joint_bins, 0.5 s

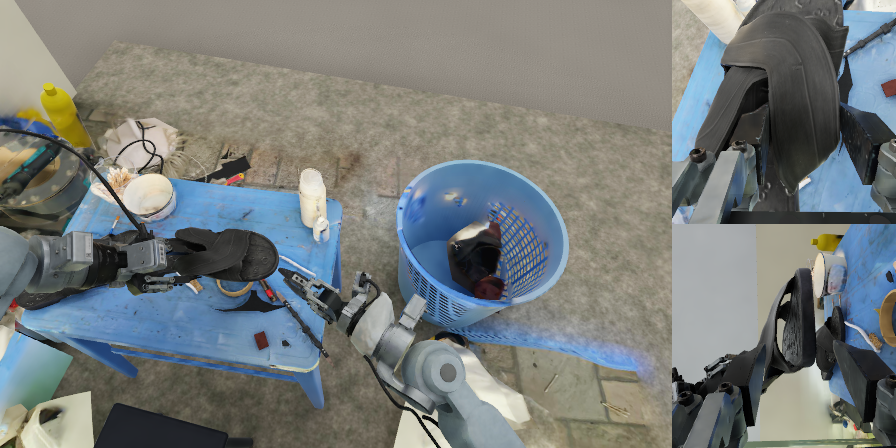R joints -56 69 -9 121 114 -17 23, 391 170 166, 43 90 -7, 2 -8 -100, 46. L joints 133 -17 -111 -116 -35 19 68, 377 328 194, 42 -53 -74, -90 -32 -28, 41. Camera 105 36 866, 50 8 -86, 15 -99 0

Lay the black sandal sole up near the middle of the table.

127 130 129 128 127 126 129 112 128 128 128 128 128 128 128 0
